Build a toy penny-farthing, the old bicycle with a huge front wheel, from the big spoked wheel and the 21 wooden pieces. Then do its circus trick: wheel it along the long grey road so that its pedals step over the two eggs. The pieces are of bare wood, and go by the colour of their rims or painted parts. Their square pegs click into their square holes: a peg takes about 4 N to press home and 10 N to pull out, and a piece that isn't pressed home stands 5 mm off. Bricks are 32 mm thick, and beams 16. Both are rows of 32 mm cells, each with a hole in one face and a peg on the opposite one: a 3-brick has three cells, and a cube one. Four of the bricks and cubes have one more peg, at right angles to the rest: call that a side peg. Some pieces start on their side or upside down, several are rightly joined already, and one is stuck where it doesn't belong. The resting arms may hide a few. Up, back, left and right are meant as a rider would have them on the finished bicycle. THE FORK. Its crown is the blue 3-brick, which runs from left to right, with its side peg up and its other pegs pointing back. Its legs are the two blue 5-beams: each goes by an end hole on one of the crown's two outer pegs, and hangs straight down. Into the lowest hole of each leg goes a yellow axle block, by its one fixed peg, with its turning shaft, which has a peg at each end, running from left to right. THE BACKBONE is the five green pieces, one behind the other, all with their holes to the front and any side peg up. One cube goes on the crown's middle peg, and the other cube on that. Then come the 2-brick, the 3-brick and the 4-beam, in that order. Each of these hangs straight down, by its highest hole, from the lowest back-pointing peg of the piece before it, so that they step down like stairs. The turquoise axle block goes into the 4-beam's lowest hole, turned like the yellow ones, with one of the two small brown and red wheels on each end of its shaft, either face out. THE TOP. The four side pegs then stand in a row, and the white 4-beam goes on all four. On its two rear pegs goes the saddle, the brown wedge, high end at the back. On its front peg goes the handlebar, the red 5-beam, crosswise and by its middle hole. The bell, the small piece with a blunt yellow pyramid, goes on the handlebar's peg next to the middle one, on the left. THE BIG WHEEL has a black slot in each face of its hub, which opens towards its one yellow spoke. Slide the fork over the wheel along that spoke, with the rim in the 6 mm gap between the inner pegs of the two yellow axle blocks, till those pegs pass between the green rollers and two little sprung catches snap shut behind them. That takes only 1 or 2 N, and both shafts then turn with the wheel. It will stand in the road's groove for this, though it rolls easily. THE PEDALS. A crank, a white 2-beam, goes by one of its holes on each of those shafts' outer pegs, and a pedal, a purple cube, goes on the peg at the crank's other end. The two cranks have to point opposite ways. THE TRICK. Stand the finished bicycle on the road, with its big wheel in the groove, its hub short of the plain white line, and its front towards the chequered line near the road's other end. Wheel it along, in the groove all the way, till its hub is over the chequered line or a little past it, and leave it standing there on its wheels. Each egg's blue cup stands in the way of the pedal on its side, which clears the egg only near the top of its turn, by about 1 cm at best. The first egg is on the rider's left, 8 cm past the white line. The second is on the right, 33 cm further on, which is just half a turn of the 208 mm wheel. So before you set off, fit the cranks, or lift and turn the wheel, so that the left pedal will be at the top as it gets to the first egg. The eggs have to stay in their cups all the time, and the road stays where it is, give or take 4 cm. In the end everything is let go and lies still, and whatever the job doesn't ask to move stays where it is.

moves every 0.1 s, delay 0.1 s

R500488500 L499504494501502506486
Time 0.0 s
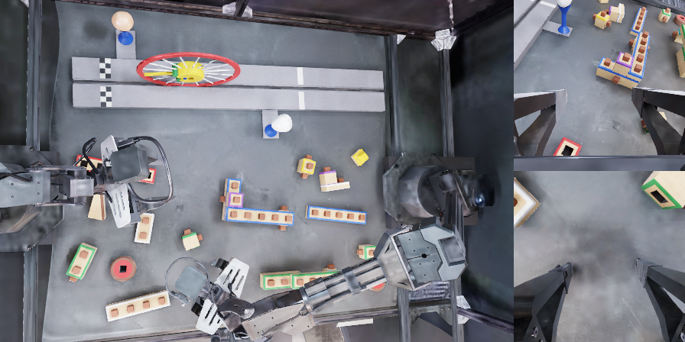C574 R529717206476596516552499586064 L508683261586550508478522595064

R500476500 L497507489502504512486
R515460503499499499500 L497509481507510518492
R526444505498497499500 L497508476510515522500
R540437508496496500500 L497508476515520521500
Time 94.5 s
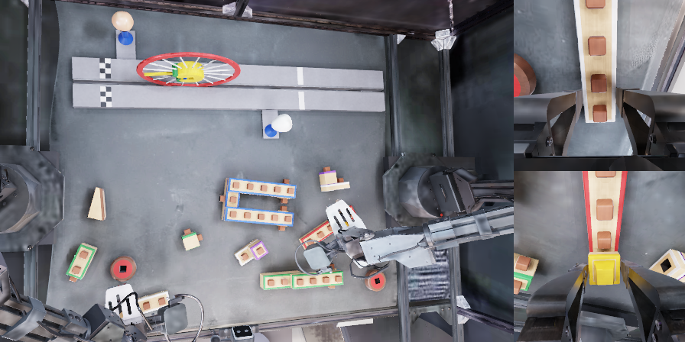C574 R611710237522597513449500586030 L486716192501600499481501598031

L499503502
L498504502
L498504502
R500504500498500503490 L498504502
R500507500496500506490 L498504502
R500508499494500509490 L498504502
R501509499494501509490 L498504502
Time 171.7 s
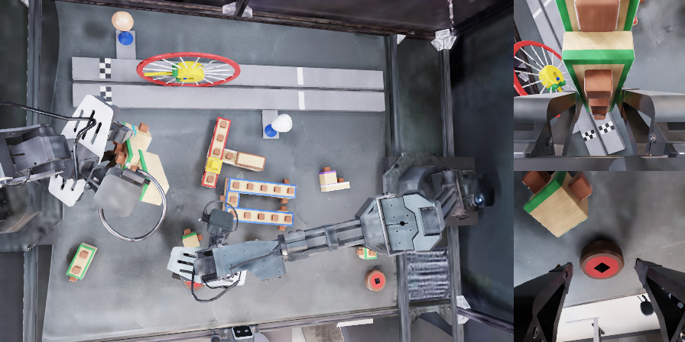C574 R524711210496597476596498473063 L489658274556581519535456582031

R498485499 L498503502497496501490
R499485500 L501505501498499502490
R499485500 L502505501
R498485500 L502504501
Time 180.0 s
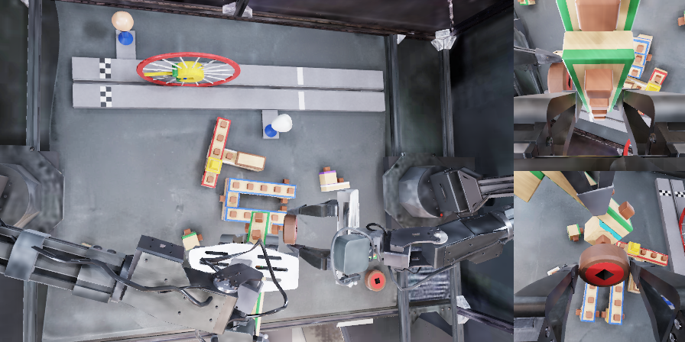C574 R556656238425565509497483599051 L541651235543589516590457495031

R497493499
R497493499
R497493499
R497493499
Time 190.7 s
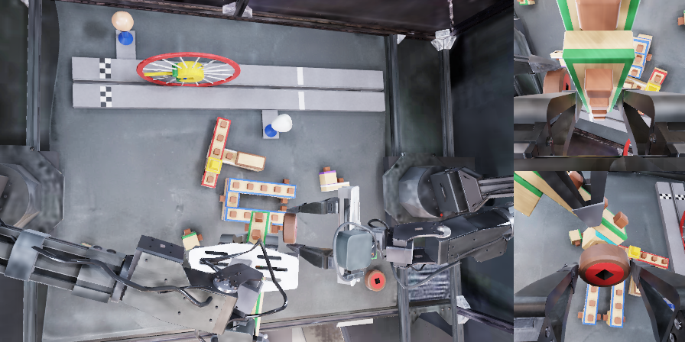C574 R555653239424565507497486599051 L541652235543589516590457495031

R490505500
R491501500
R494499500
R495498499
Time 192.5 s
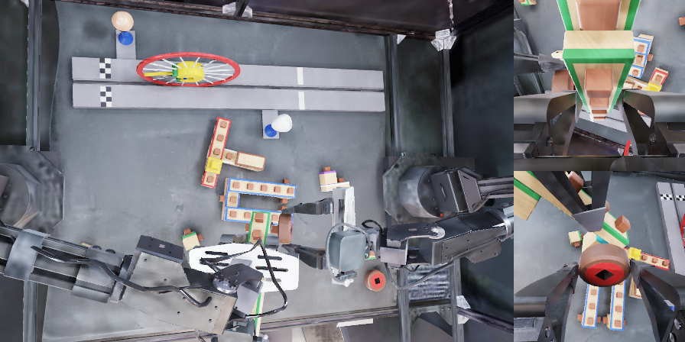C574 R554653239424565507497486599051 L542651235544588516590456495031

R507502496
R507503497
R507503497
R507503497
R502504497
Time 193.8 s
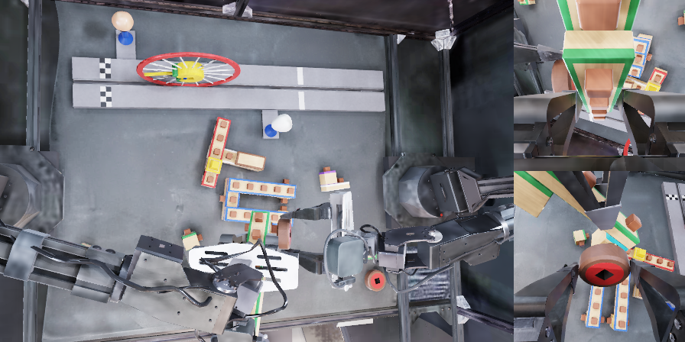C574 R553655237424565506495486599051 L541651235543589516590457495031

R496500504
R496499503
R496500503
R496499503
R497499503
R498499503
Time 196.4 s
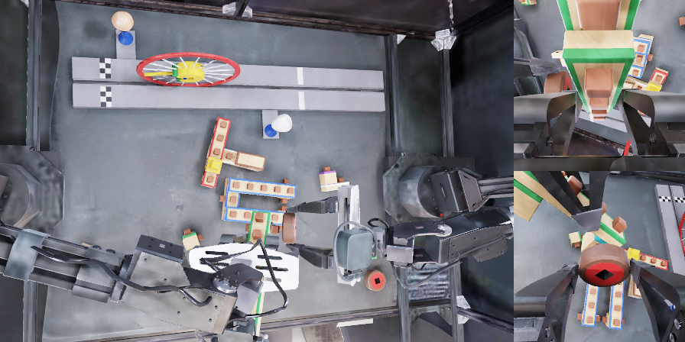C574 R555652239424564507497486599051 L542651235544588516590456495031

R502504496
R497504497
R494505498
R492505498
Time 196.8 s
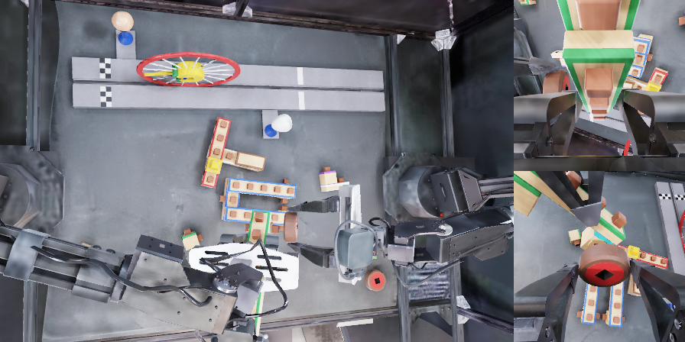C574 R555652240424565507497486599051 L541651235544589516590456495031

R491506498
R490504499
R492502500
R494500501
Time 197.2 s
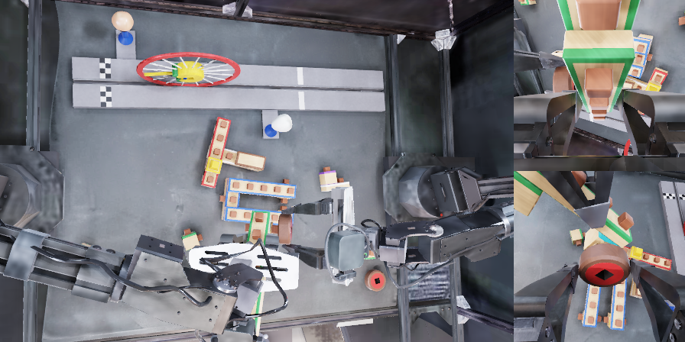C574 R553655239425565506496486599051 L541651235544589516590457495031

R495498500
R496498500
R497499501
R498499501
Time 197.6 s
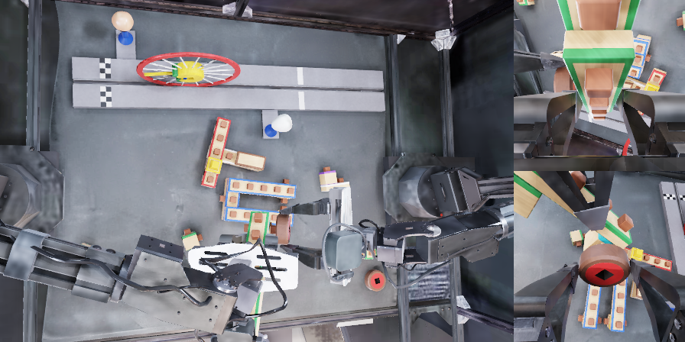C574 R553655239425565506496486599051 L541651235543589516590457496031

R498499501
R498499501
hold
hold
R499498501
hold
L502499500
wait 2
R504496500498500500490
R510493499497500500490
R510493499
R508496499
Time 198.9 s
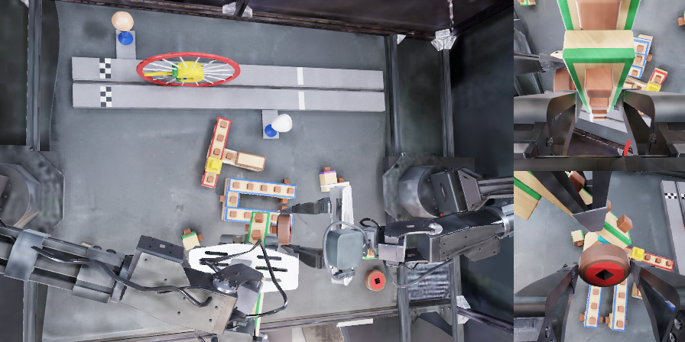C574 R553654239425565505496488599051 L542651235544588516590456495031

R506500498
R506501499
R506501499
R505501499
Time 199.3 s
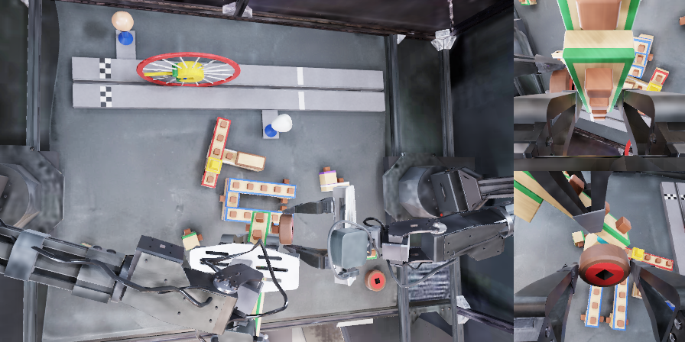C574 R554653239424565504496489599051 L542651235544588516590456495031

R504501498
R503502498
R502502499
R501502499
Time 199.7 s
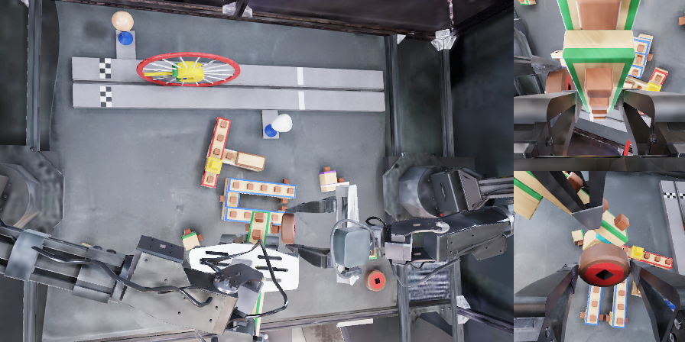C574 R554653239424565505497489599051 L541651235544589516590457495031

hold
hold
hold
R498502497499499500490
R496505495
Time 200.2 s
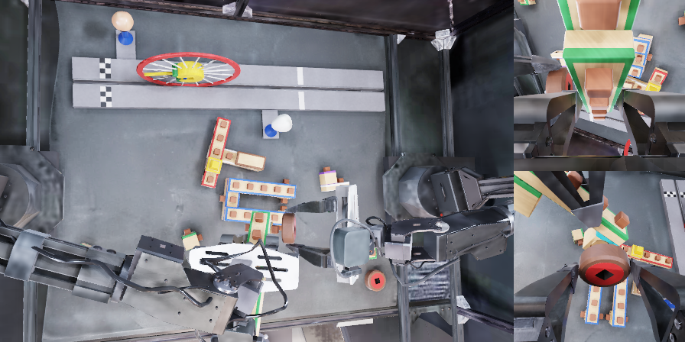C574 R555653239425566504497489599051 L541651235544589516590457495031

R497504496
R498505498
R499505499
R499505499
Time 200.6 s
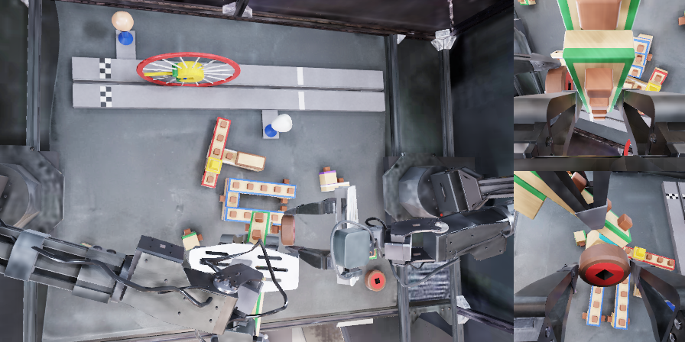C574 R554653238424565503496490599051 L541651235544589516590457495031

R497506499
R495506499
R494505500
R493504500
R494502501
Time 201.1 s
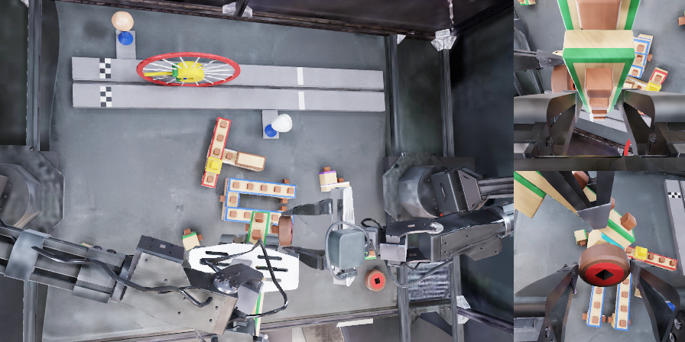C574 R554655238425566503495490599051 L541651235543589516590457495031

R495500501
R496499502
R496498502
R496499501
R496498501
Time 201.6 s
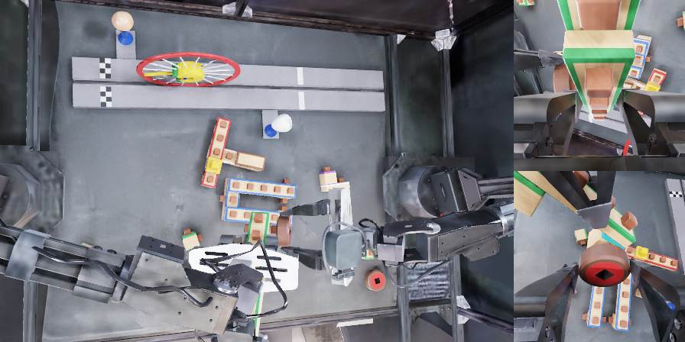C574 R553655238425566503495490599051 L541652235543589516590457495031

R496499501
R497499501
R498500502
R498499502
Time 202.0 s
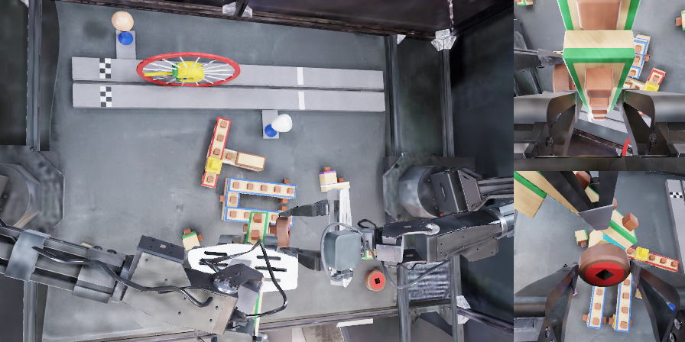C574 R553655237425566503495490599051 L541652235542589516591458496031

R498499502 L501498501
R498499502
L501498500
R498499502 L501498501
R499500502 L501498501
R498499502 L501498500
R498499502 L501498500
R506494502498501500490 L501498500
R514489503 L501498500
R513490503
R509494503
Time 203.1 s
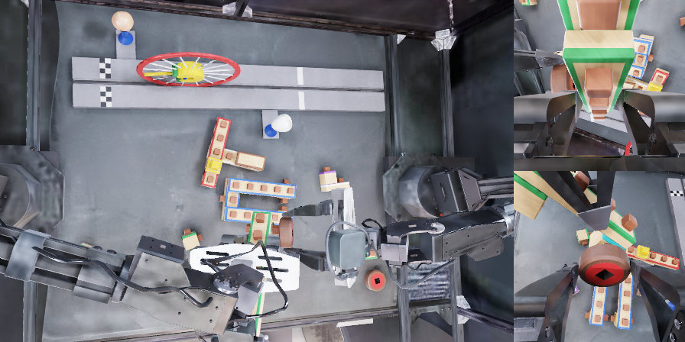C574 R554654237425566502496491600051 L542651235544588516590456495031

R505500502 L498500501
R505501502 L498501500
R505501502
R504500502
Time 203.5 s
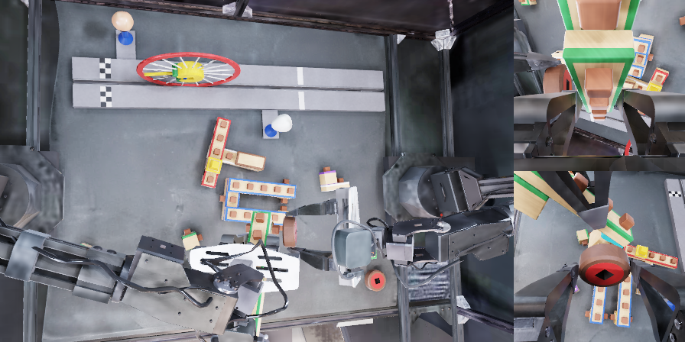C574 R555652238425566502496492600051 L542651235544588516590456495031

R500502502
R496502502
R493504502
R491505503
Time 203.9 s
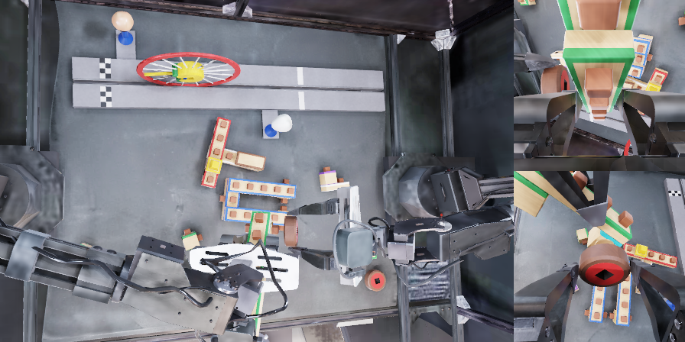C574 R555653238425566502496492600051 L542651235544589516590457495031

R490504502
R489503502
R492501501
R494499500
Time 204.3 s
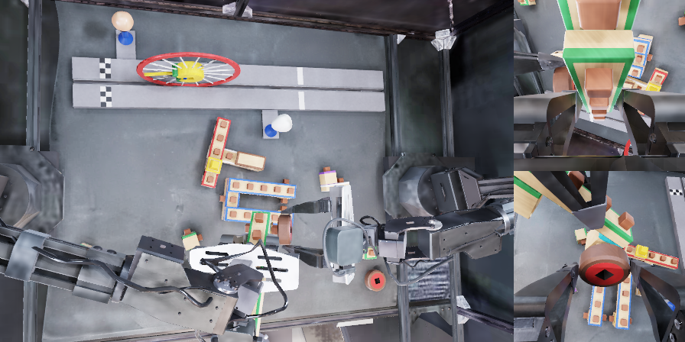C574 R554655238425567503496491600051 L542651235544589516590457495031

R495498501
R495498501
R495498501
R495498501
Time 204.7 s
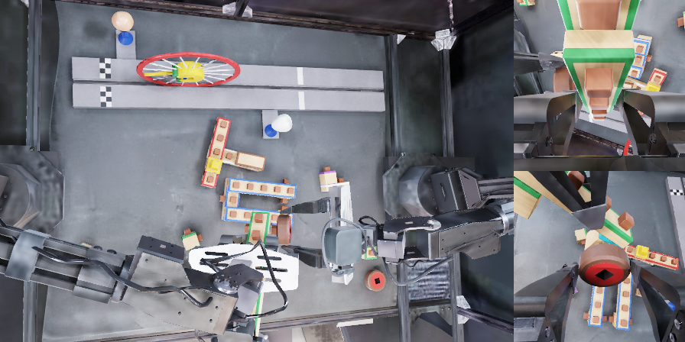C574 R553655238425567502496491600051 L541652235543589516590457495031

R496499500
R497499501
hold
L501498500
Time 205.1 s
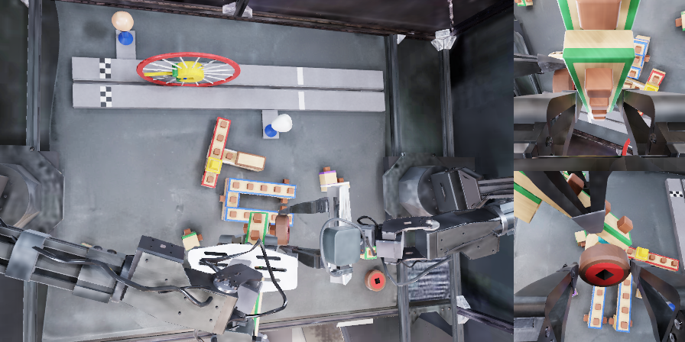C574 R552654238425566502496492600051 L541652235542589516591458496031

L502497500
L501497500
L501498500
L501498501
R509499498 L501498501
R518497495500499500490 L501498500
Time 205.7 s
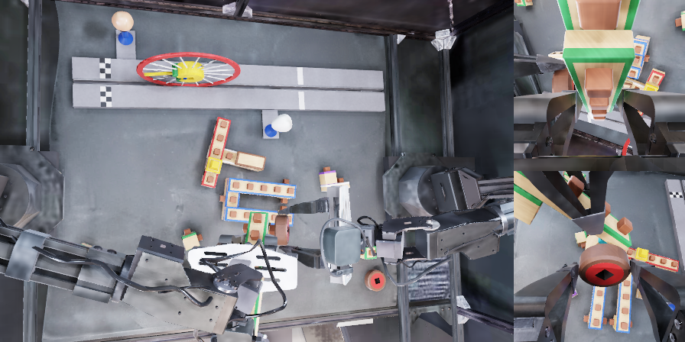C574 R552654238425566502496492600051 L541652235543589516590458495031

R517497496 L501498500
R513500495
R508502495 L498502499
R507502495 L498502499
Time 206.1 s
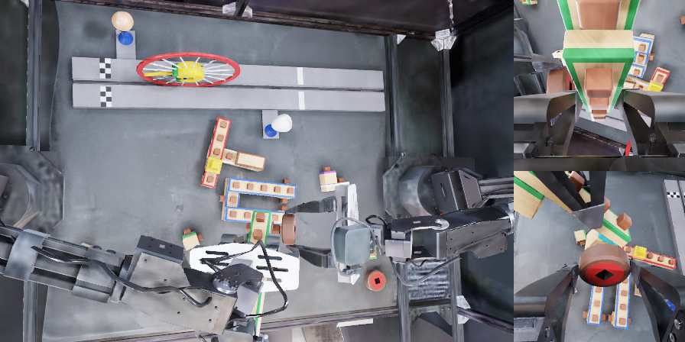C574 R555653239424565503496491600051 L542651235544588516590456495031

R506502495
R506502496
R502502497
R498503499
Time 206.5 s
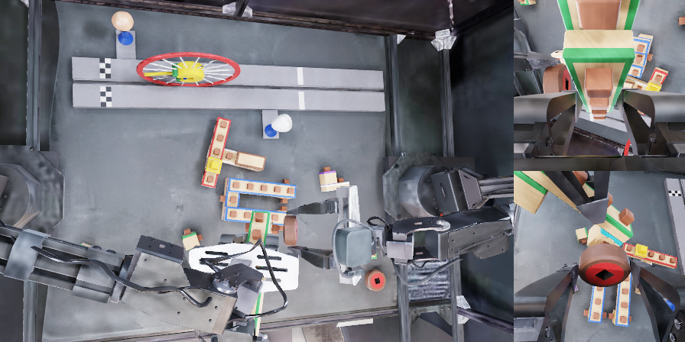C574 R556653238425566502495491599051 L541651235544589516590457495031

R494504500
R491505500
R490506501
R489504501
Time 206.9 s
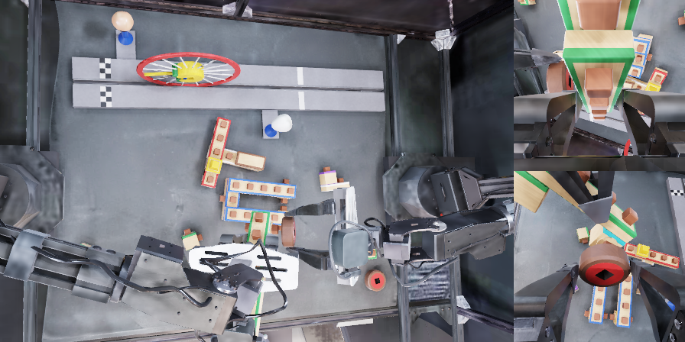C574 R555655237425566502495491599051 L541651235544589516590457495031

R491501502
R494498502
R495498503
R495499503
